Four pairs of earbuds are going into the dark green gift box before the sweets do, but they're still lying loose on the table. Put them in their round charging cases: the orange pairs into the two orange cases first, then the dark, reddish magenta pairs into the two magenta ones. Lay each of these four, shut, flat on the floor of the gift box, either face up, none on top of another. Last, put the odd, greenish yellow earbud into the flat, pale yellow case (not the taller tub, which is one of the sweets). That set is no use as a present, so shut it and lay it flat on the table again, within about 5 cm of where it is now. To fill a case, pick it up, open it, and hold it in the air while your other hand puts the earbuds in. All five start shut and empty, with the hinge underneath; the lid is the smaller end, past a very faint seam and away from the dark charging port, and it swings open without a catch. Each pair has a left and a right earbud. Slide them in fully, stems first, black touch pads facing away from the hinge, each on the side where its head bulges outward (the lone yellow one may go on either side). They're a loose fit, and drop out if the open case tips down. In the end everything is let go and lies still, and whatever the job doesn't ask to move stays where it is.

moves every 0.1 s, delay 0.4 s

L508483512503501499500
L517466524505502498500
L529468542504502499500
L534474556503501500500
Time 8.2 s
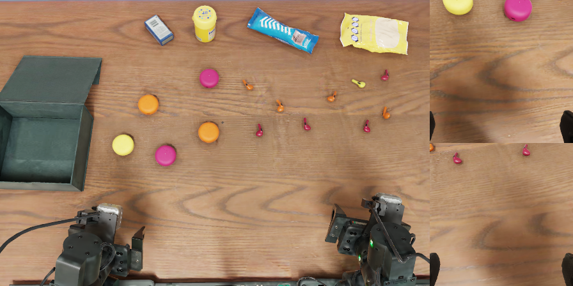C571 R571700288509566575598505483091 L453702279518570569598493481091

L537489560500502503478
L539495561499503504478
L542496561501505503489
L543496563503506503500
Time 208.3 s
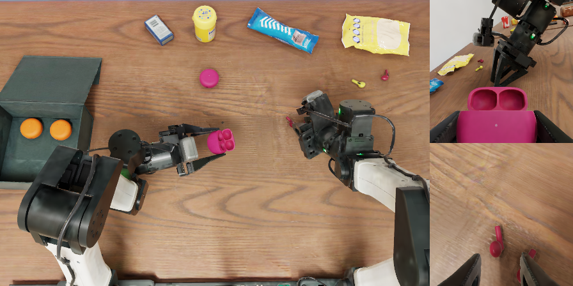C571 R548716341464569563587501549029 L503693320597501524523522405049

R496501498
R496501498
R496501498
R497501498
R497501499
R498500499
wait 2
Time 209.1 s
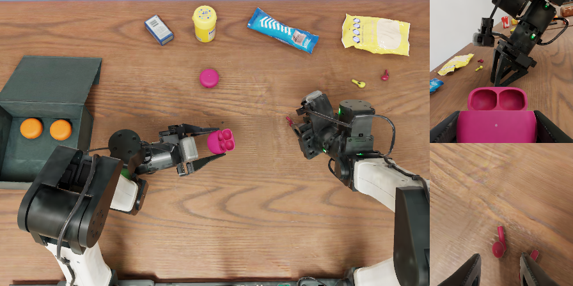C571 R547716341463569562587502550029 L503693320597501524523522405049

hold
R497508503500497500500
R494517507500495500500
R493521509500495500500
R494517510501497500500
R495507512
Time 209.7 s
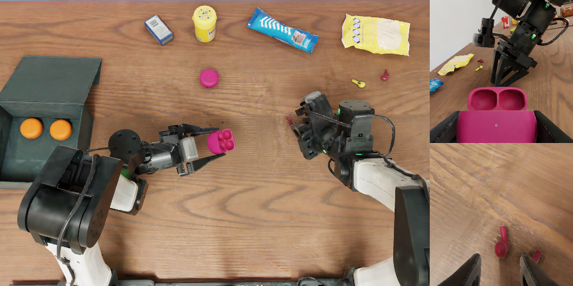C571 R547717341462569562586502551029 L503693320597501524523522405049

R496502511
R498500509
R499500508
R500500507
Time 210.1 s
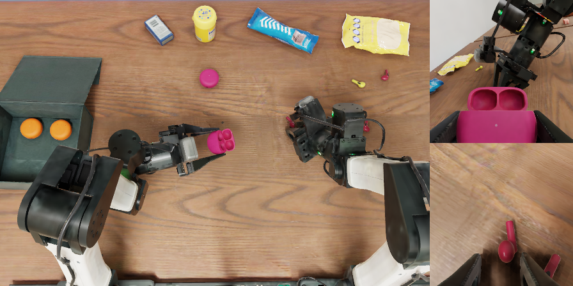C571 R545725341459570559584503554029 L503693320597501524523522405049

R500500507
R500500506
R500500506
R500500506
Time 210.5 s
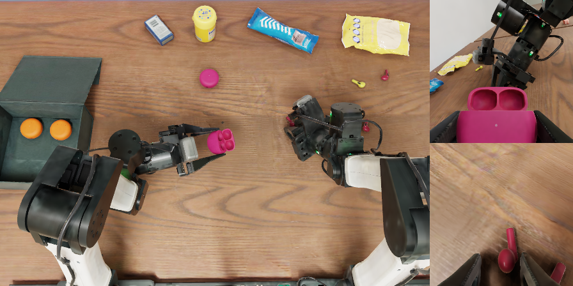C571 R544725343459568560583502555029 L503693320597501524523522405049

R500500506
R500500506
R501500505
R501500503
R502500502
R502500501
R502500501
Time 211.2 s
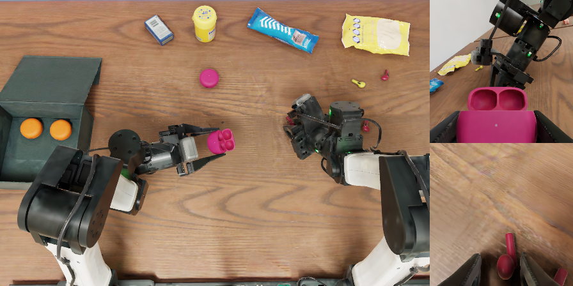C571 R544725344458568560583502555029 L503693320597501524523522405049

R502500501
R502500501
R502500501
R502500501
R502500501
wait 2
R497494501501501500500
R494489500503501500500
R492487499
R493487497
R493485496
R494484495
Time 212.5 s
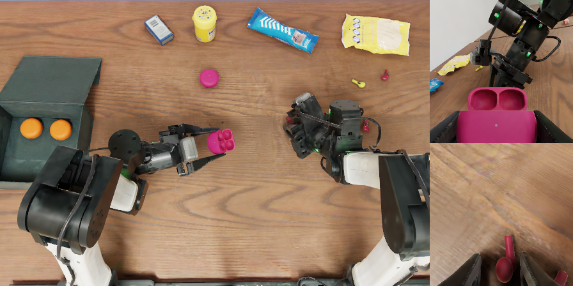C571 R544725344459568560583502555029 L503693320597501524523522405049

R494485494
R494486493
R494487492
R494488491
